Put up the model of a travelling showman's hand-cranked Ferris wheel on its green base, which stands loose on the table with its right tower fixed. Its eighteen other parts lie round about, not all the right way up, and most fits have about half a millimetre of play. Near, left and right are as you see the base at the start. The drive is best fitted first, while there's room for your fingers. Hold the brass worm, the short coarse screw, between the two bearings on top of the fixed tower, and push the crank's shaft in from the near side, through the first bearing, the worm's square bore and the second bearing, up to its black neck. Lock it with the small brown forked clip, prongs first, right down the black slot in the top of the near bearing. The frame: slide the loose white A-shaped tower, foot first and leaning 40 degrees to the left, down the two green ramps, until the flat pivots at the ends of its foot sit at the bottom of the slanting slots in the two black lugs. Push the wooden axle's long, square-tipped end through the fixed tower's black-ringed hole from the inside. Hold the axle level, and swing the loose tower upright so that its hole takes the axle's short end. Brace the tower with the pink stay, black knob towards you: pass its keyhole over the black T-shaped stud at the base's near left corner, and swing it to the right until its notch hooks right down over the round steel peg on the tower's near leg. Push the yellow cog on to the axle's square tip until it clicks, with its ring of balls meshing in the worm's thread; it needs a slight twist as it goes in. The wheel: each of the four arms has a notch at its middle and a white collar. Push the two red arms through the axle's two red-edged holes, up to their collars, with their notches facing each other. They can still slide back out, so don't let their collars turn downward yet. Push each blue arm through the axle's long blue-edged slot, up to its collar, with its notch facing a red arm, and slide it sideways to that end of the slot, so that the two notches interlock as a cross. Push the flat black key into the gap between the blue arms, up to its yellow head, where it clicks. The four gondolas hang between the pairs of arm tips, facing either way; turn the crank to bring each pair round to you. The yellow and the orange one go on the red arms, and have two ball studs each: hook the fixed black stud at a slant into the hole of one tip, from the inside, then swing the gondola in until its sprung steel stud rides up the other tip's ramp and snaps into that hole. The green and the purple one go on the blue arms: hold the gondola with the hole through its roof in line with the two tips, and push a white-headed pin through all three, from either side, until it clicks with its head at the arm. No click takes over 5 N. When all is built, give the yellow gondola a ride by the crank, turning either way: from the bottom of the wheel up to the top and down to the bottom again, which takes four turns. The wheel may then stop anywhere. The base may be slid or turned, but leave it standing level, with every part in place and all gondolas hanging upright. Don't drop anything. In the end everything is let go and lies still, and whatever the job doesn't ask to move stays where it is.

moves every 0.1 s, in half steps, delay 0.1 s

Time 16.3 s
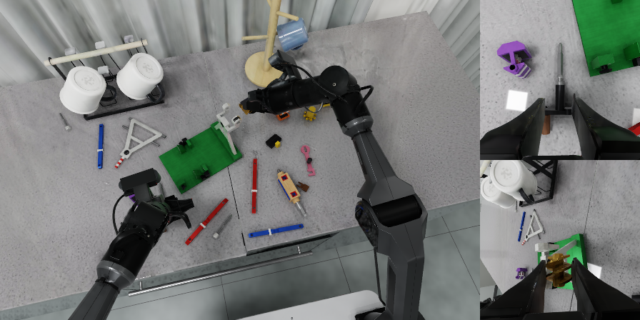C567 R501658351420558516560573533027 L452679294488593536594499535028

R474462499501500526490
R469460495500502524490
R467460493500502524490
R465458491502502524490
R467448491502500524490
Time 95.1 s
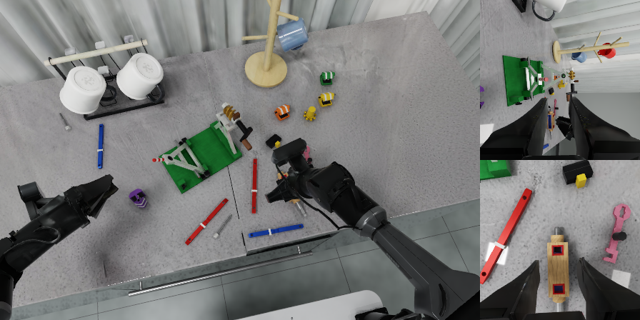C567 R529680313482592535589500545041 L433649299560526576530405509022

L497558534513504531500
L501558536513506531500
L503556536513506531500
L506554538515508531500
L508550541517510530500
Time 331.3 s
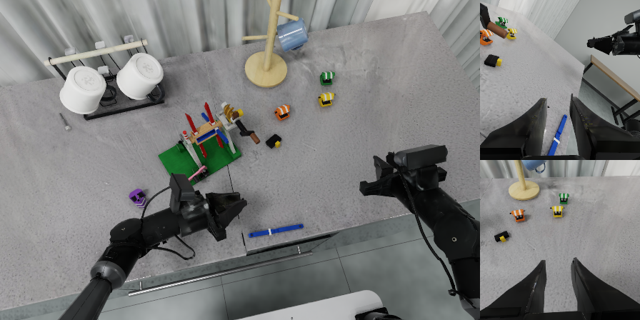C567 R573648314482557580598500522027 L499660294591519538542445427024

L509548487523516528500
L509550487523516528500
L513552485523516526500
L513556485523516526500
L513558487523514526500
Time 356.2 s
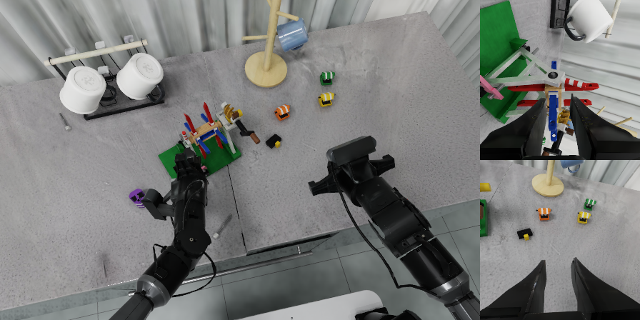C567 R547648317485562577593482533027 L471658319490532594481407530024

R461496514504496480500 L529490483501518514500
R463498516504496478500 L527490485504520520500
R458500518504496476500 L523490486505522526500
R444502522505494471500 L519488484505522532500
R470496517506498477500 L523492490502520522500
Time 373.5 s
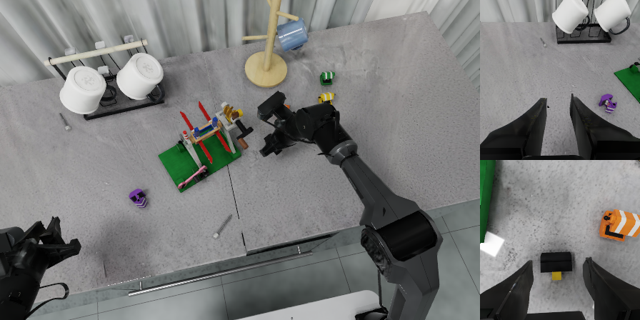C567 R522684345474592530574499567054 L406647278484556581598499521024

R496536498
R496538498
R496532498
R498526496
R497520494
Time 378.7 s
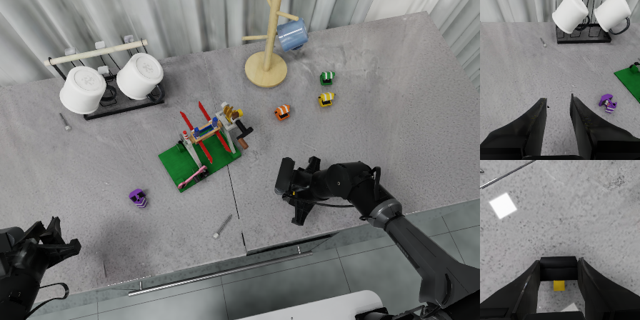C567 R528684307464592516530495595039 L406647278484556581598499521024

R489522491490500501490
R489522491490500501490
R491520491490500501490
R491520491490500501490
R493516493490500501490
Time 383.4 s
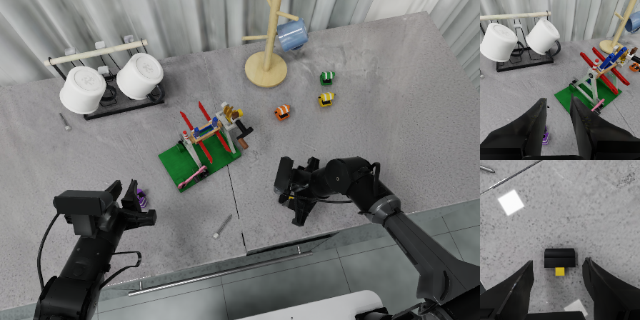C567 R528683305465593509529501596054 L443641296505545589600497496024

R504486500498508502500 L507472505513504505500
R504486500496508502500 L507474505513504505500
R504488500496508502500 L506476503511504505500
R504488500496510502500 L506478503510504503500
R504488500496512502500 L504484502506502503500
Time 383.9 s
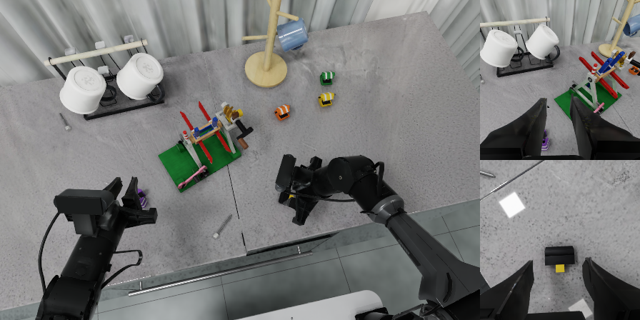C567 R529682305464593509533503595054 L443640297505542590600498495024

R504486500494512503500 L502488500
R504486500494512503500 L500492498
R504486500492514505500 L500496498
R506488499492516505500
R506488497492518505500 L500496498
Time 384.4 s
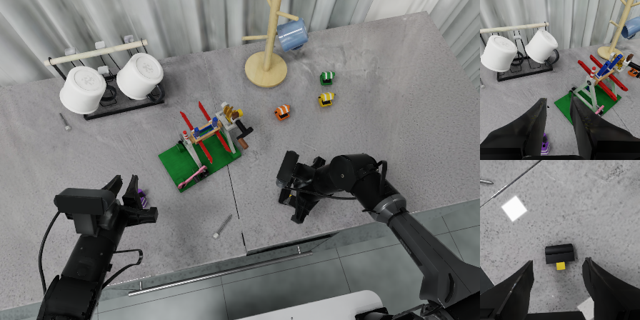C567 R529680305464593508540507591054 L444638298505541591600500494024

R502488498490518505500
R502488498490518505500
R502488498488520505500
R502488498488522505500
R502488498487522507500
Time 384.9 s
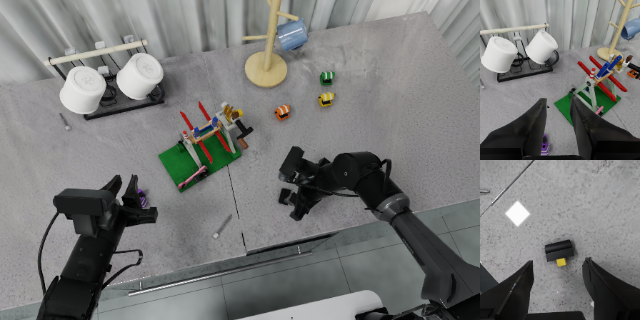C567 R530679304464593507550513585054 L444638298506540591600500494024

R502488498487524507500
R502488498487524507500
R500488496485526508500
R500488496485528508500
R500490496483528508500
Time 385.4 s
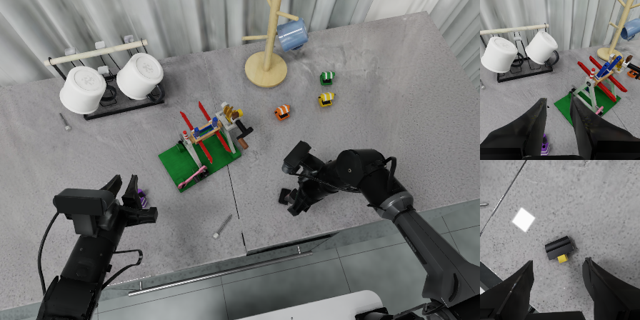C567 R531678304463593506563521575054 L444638298506540592600500494024

R502490496483530508500
R502488496481530510500
R500490496481532510500
R500490496481532510500
R500490496481534508500
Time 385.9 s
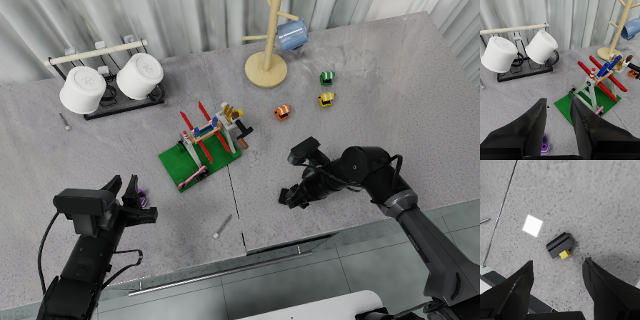C567 R532677304460592504576530558054 L444638298505540591600500494024

R500490496479534510500
R500490496479536510500
R500490496477536510500
R500490496477538510500
R499490494475540510500
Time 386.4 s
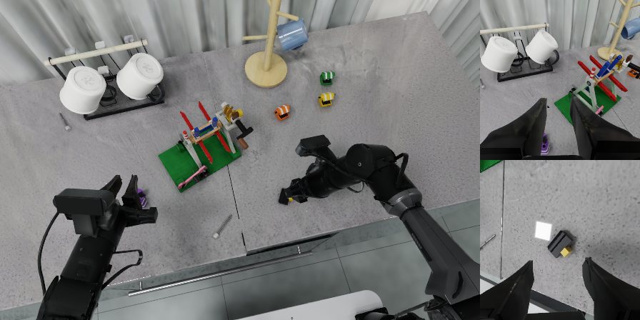C567 R533676304458591503586539534054 L444638297505540591600500494024

R499492494475540510500
R499492494475542512500
R499492494475542512500
R497494494481528510500
R497496492489516507500
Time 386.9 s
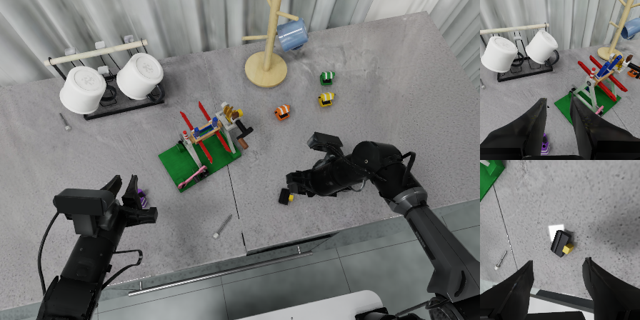C567 R533675305454589503589546503054 L444638297505540591600500494024

R497496490492506505500
R497498490494502505500
R497498490496502504500
R495496490
R497498492
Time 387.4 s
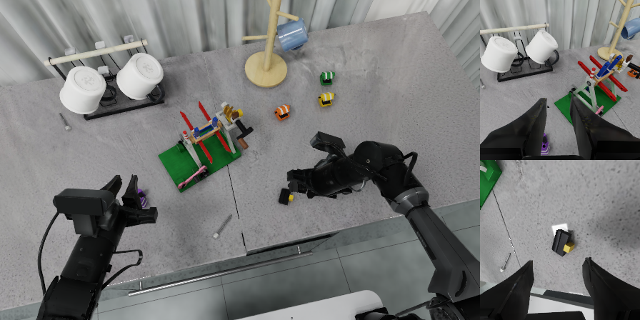C567 R533675304453588503588547498054 L444638297505540591600500494024

R498498496
hold
hold
R502500498490514503500
R504498498482528506500
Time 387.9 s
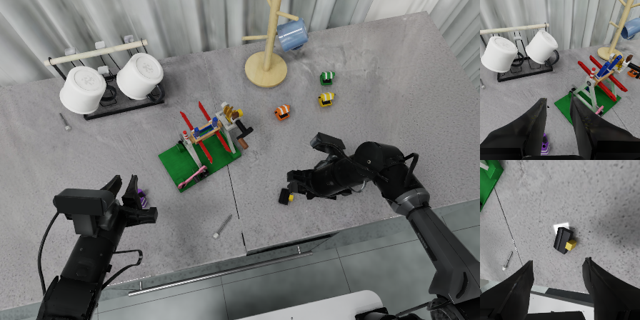C567 R533674303452588502588548496054 L444638297505540591600500494024

R504498500478536506500
R502498500478538506500
R502500500480532506500
R502500500484528506500
R500500498486526505500
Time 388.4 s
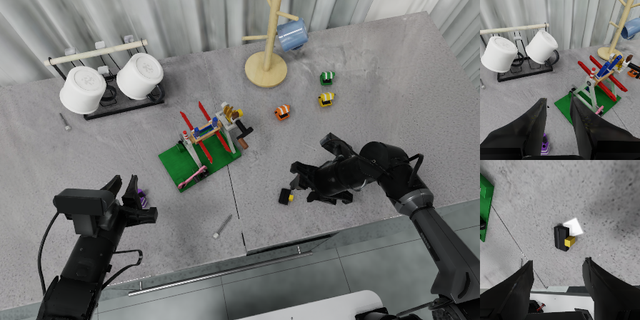C567 R534674303449586502582549470054 L444638297505540591600500494024

R500500498486526505500
R500502502486526505500
R500502504486524505500
R500502504486524505500
R500502504488524505500
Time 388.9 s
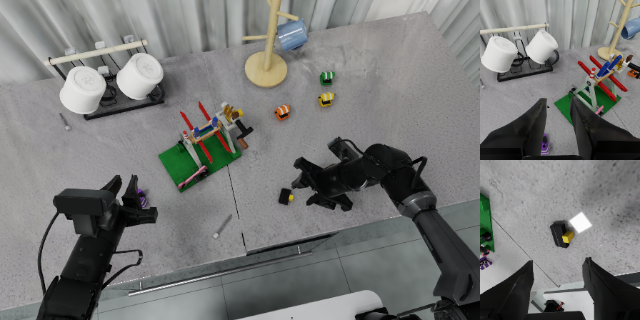C567 R534674302447585502573547451054 L444638297505540591600500494024

R500504504488526505500
R500502504488526505500
R501502506488526505500
R501502506488526505500
R501504506488526503500
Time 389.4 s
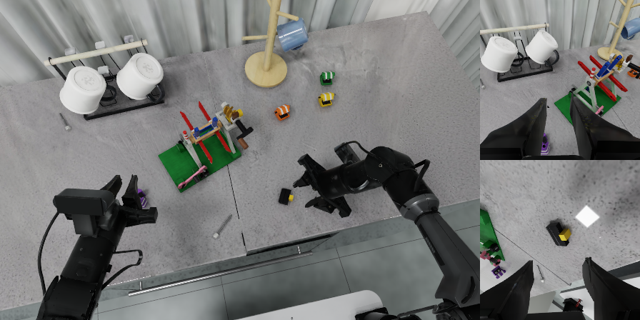C567 R534675302445584503562543435054 L444638297505540591600500494024

R501504506488526503500
R501504508488526505500
R501504508488526505500
R501504508488526505500
R501504506488526505500
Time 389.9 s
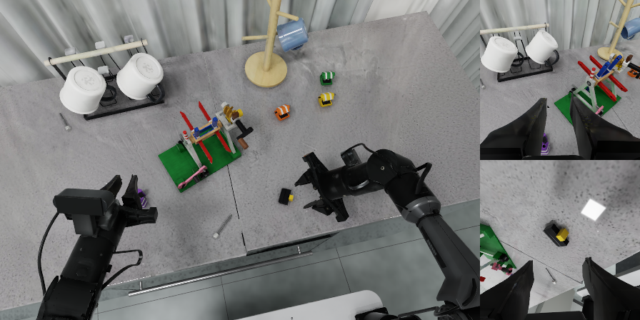C567 R534675301444583505549538421054 L444638297505540591600500494024

R501504506488526505500
R501506506488526505500
R501506508488524505500
R499506508488524505500
R499506506488526503500
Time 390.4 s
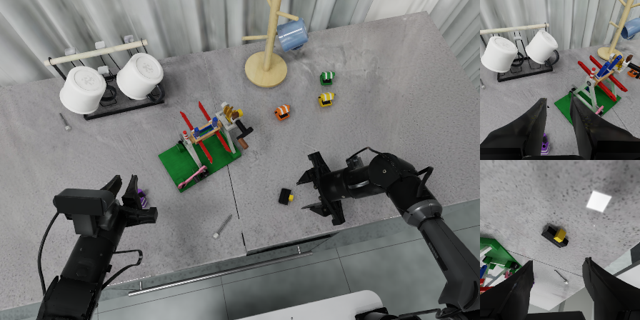C567 R534676301443582507533531411054 L444638297505540591600500494024

R501506506488526503500
R501506506488526505500
R499506506488524505500
R499506506486526505500
R501508508486526505500
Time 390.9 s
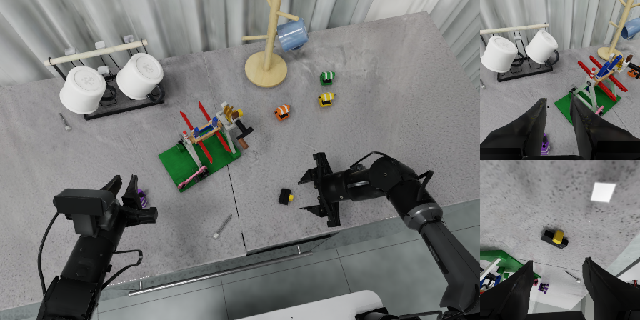C567 R534677301442581510516523404054 L444638297505540591600500494024

R501508508488526503500
R501508506488526503500
R501508506488526503500
R499508506488524505500
R499508506488524505500
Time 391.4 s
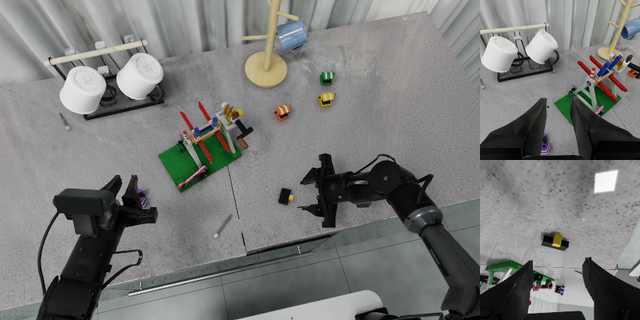C567 R535678301442581513498514401054 L444638297505540591600500494024

R499508506488524505500
R499510506486526505500
R499510506486526503500
R499510506486526503500
R498510504488524503500
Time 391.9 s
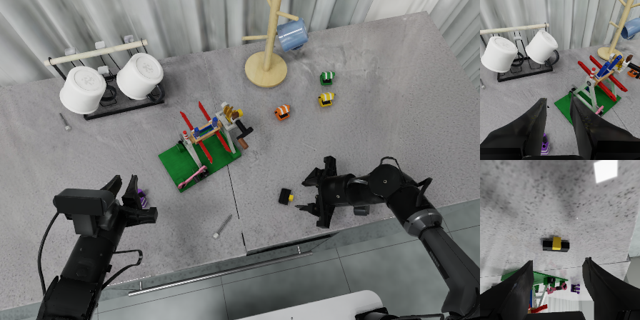C567 R535679302442580515480504402054 L444638297505540591600500494024

R496508502492516503500
R496506502496508502500
R496504504
R496502504
R498504504
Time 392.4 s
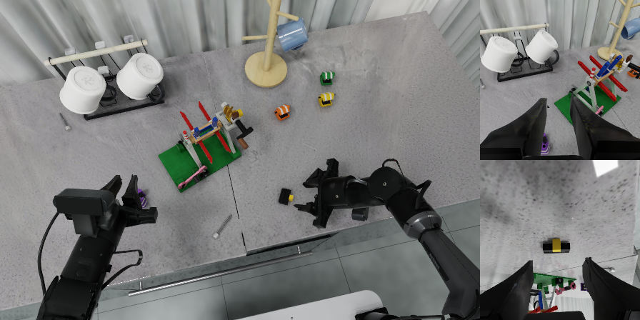C567 R535680302442580517471499404054 L444638297505540591600500494024

R498504504
R498504502
R498504502
hold
hold
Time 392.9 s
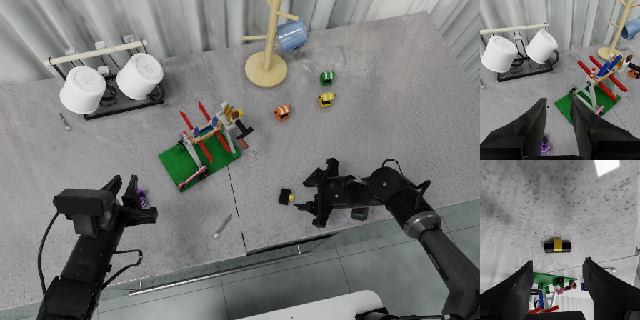C567 R534680302443580517471500404054 L444638297505540591600500494024

hold
R494514503500500498473
R490526503500500498473
R492522503500500500486
R494522501
R494522503
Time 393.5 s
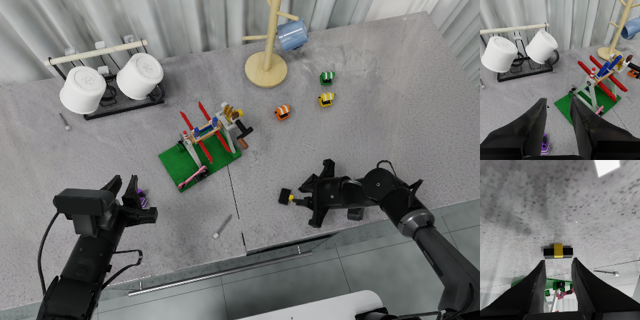C567 R533683303443580517470499405028 L444638297505540591600500494024

R492522501
R496516500
R496514500
R496514500
R494516499
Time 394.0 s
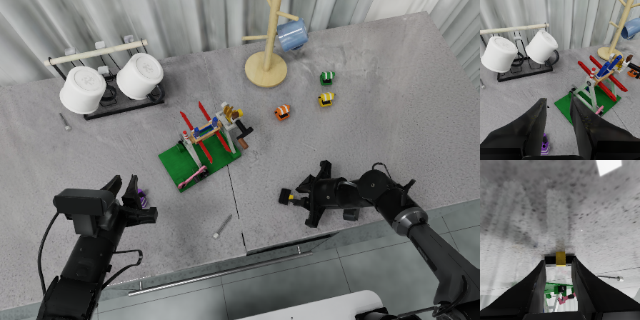C567 R532686304443580518470500405028 L444638297505540591600500494024

R494516499
R496512498
R498508498
R500504498
hold
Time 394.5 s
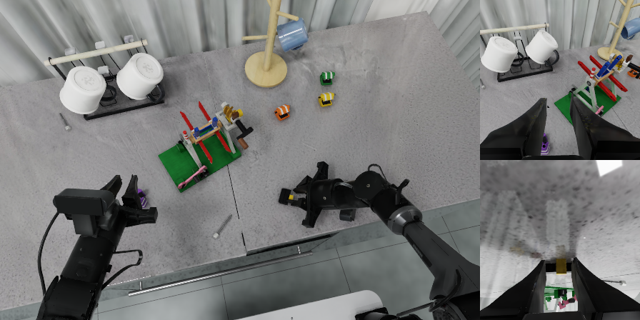C567 R531689304443580518469500405028 L444638297505540591600500494024

hold
hold
hold
R500500498500500500473
R500500498500500500473
R500500498500500500488
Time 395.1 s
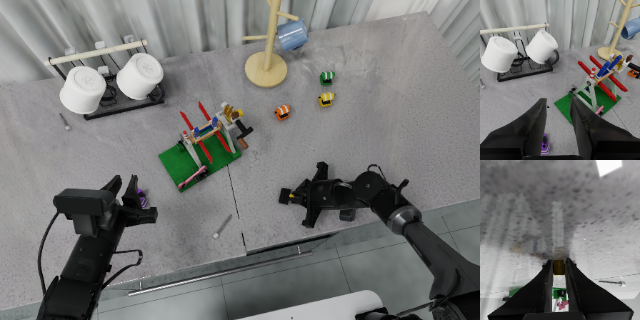C567 R531689304443580518470500405012 L444638297505540591600500494024

R500500498500500500491
R500500498500500500491
R500500498500500500491
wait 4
R500476500
R498452500502498498491
R490438503509492493491
R485428510517484488491
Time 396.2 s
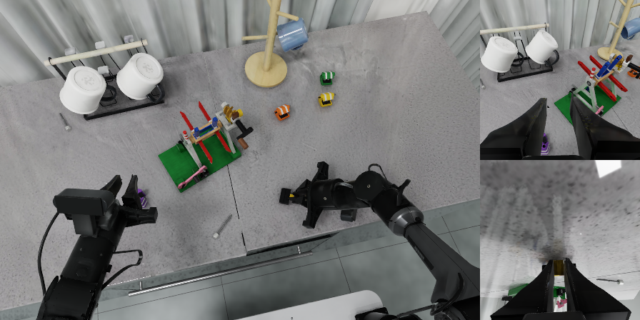C567 R531686303444581518471501404011 L444638297505540591600500494024

R479434516525478484491
R478440518530474479491
R476444520532472477491
R476444524534472477491
R476444526536472478491
